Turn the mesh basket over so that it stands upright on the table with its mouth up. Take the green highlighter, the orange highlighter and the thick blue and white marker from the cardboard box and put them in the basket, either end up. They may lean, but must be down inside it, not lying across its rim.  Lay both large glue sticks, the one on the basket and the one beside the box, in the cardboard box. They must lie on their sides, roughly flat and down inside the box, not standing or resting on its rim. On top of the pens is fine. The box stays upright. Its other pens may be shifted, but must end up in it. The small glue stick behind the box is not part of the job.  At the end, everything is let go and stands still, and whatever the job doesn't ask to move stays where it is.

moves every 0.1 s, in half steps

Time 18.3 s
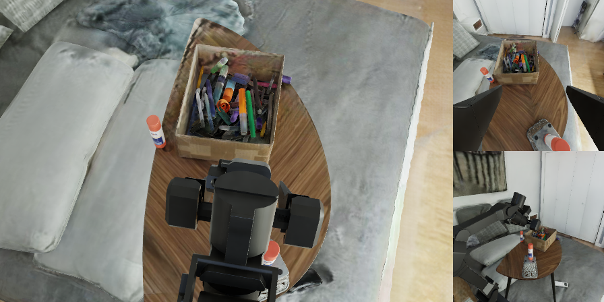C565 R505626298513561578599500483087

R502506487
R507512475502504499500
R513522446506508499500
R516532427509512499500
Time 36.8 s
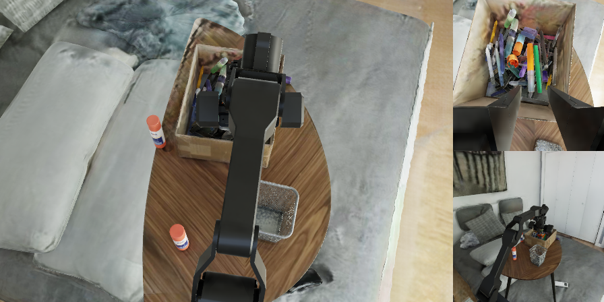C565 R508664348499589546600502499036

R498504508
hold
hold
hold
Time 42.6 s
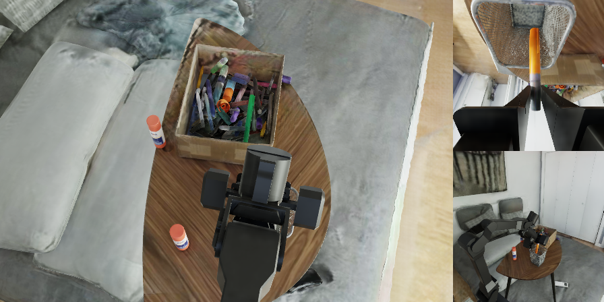C565 R516661310519576562403506524011

R502578499
R502562499
R500538500
R500522500
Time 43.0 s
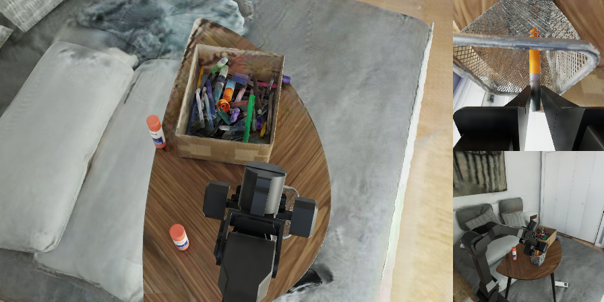C565 R516672309520576562403506524011

R500506500500500500515
R500502500498500501515
R500500500498500501510
hold
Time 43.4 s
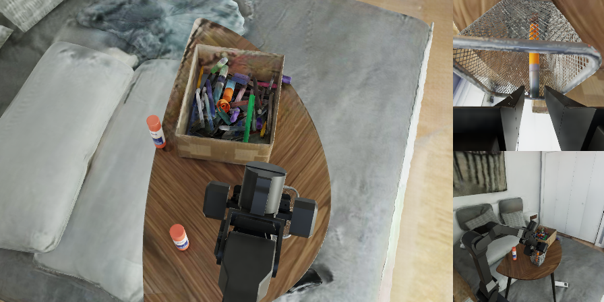C565 R516672309519577561403506524026

hold
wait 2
R498484501
R500468500
R499446505498492492500
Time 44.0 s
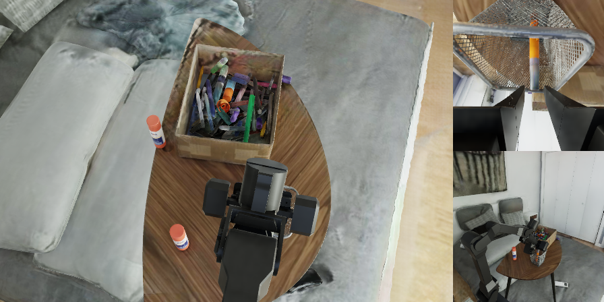C565 R516668310519577561403506523026

R497430511496484484500
R496436525489460465500
R496450537483442450500
R495470547475426436500
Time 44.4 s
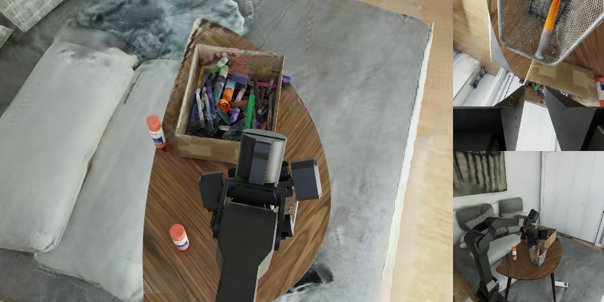C565 R515657316520577561406532491026

R493480552473420428500
R492486555472416426500
R492486555470414427500
R492486555468414428500
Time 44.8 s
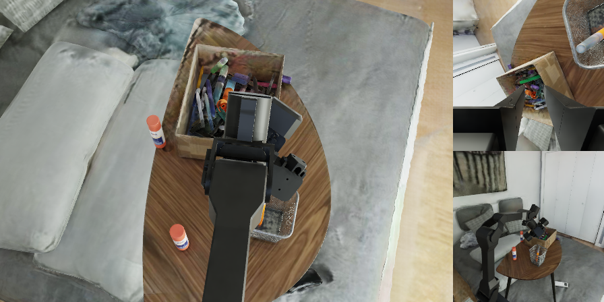C565 R513654327524578558453562437026

R493488557467416427500
R493500560465416428500
R491510561466416429500
R492528562465416430500
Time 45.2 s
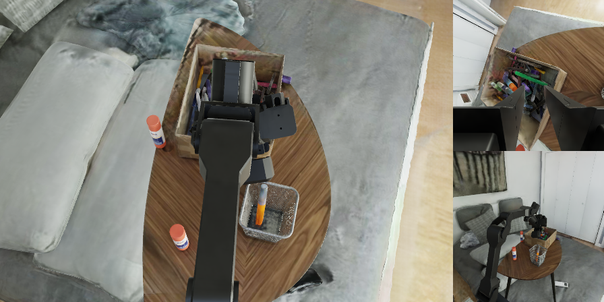C565 R511655339528578555528548417026

R492536567462416430500
R491542569460416431505
R490544568460418431505
R492540562464424438505
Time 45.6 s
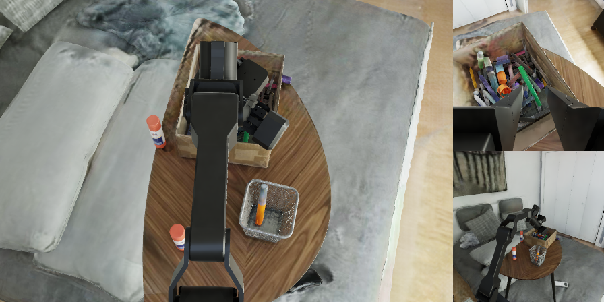C565 R509664352534578553584501445030

R493536557465432444500
R495524540474452459500
R499514526482468473500
R500508512491486489500
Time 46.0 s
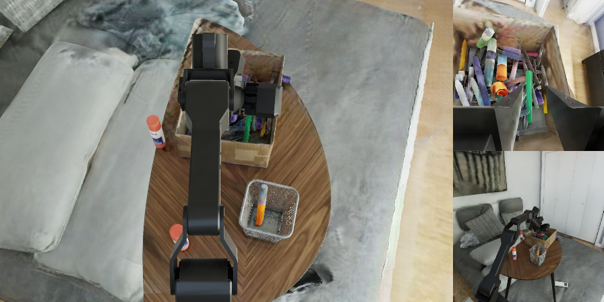C565 R508668360537578551593472476030

R500502504498496497500
hold
hold
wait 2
R503510501
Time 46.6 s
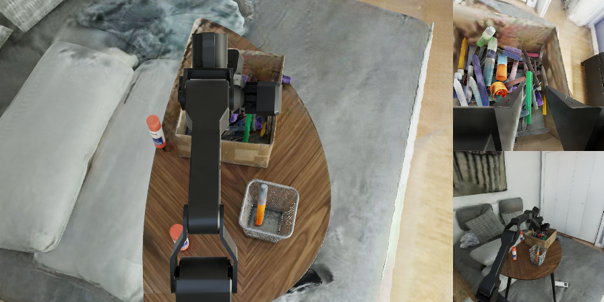C565 R508669360537578551593471477030

R504516502
R510532506498500501492
R514542508498500501492
R514552508498500501490
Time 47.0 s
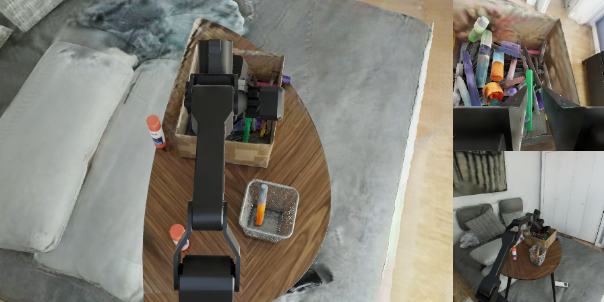C565 R511676361537578550593471476019

R514554508
R508540507500500500495
R505528504
R501516502
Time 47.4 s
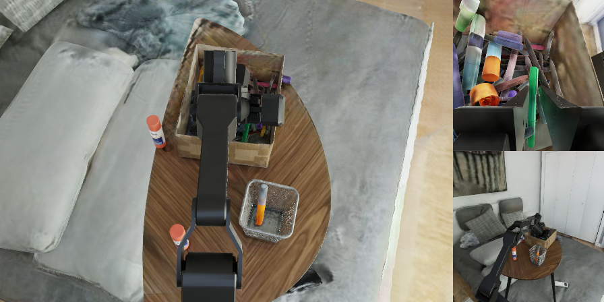C565 R512683362537578551593472476014

R502514499
R502504499500500500486
R500502500500500500486
R500502500498500501492
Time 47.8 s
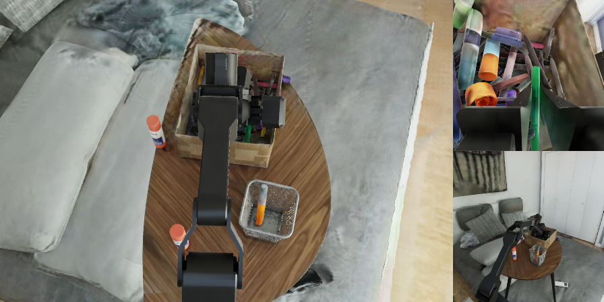C565 R512684362537578550593472476008

R500502500498500501492
R500502500500500500492
hold
hold
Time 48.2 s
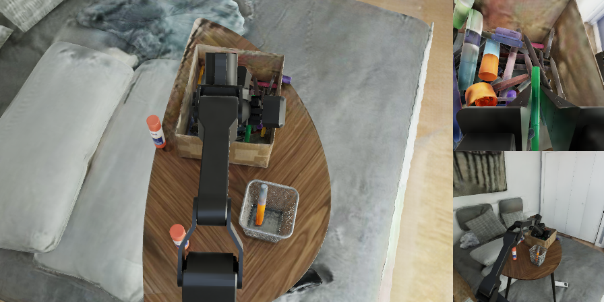C565 R512684362537578550593472476008

hold
hold
R500492500
R500486500
R498458497502502503492
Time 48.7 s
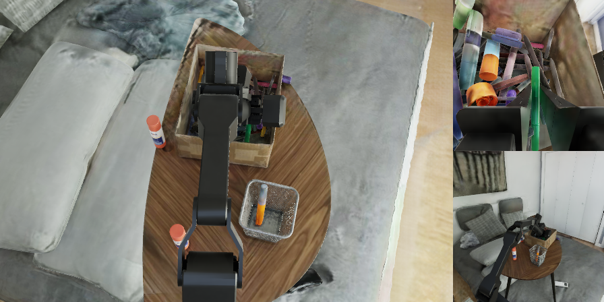C565 R512682362537579550593472476008

R496434493504506507492
R494412481513526523492
R494404466521542536492
R501418449530564552492
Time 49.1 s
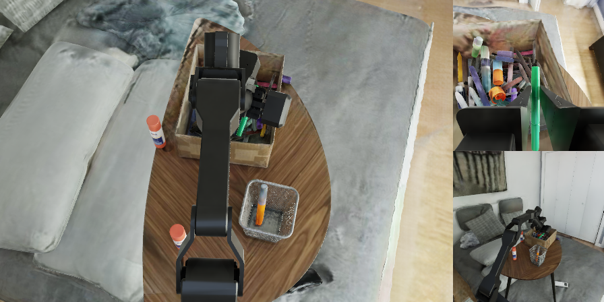C565 R511666357533580550589492455008

R508436438533578562492
R511458431532588567492
R515470429531592570492
R517474428531594570492
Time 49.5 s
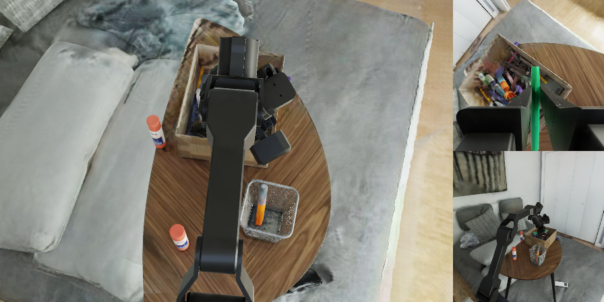C565 R514657344527583549539537416008

R515476429530594568492
R517478428529596566492
R516482427527598567492
R515496422525598568492
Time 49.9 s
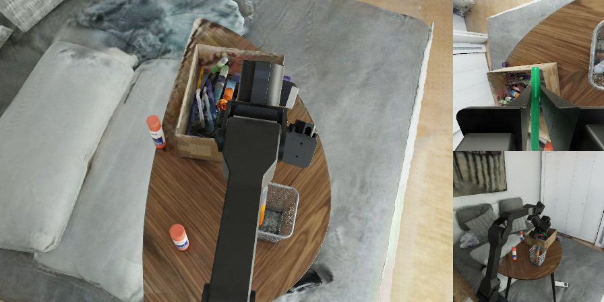C565 R518653329522585548459553426008

R513504419524598567492
R514514416522600566492
R511518415522602566492
R513520421520598562492
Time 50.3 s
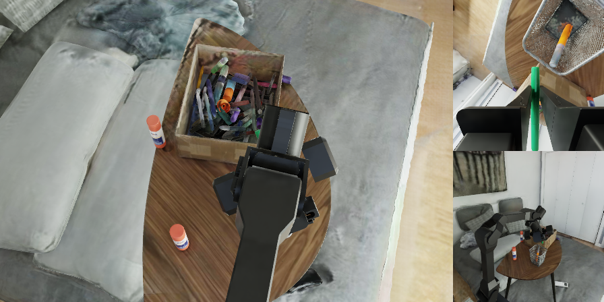C565 R520656312518586547405528484008

R512518429518590556492
R508510449514564540492
R503506466509542527492
R501502486504518511492
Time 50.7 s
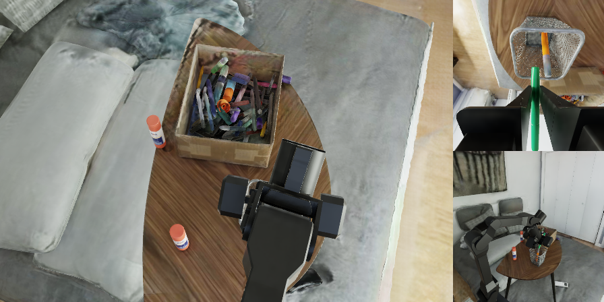C565 R522658302515587548403503525008

R500498496501506502492
hold
hold
hold
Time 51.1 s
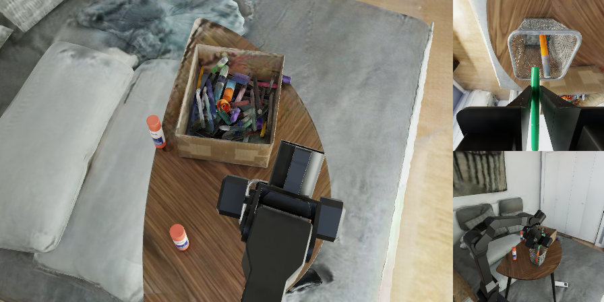C565 R521658302515587547404502527008

hold
R501512502503500501492
R502526503504500500492
R503554505508500498492
R504572507511500496492
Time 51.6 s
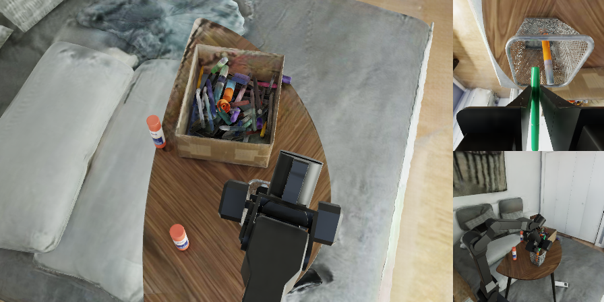C565 R522666303516585551404502527008

R503576505510500497492
R503566505508500498492
R501542502
R500526500
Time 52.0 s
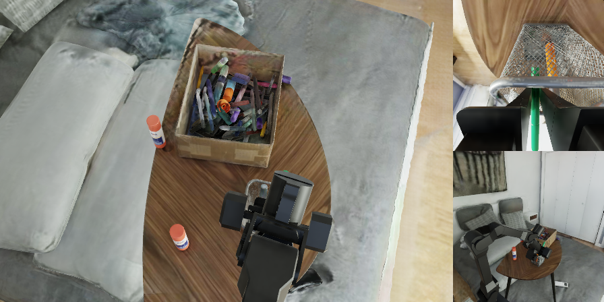C565 R523677304518582555404502527008

R500508500500500500514
R500502500500500500514
R500500500500500500513
hold
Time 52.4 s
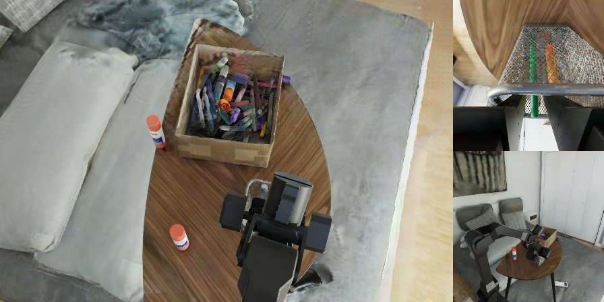C565 R523678304518582555404502527022

hold
hold
hold
R500484500
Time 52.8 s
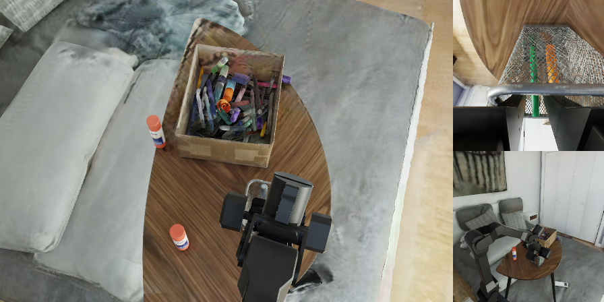C565 R523677304518582555404502527021

R500470500
R499440503501496497500
R499418505500492496500
R491416521499472487500
